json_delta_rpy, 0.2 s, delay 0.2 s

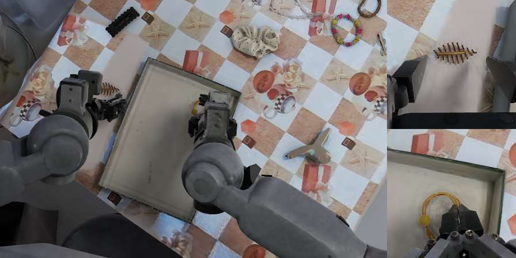R 397 -37 38, 53 10 -84, 18 -98 -1, 4. L 379 193 37, 53 5 -85, 9 -100 0, 66. Camera 145 -57 1107, 19 4 -98, 23 -97 0

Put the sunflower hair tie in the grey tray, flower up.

{"right": {"position": {"x": 0.1, "y": 0.4, "z": 0.0}, "grip": 0.00}, "left": {"position": {"x": 1.2, "y": 0.0, "z": 0.5}, "grip": 0.77}}
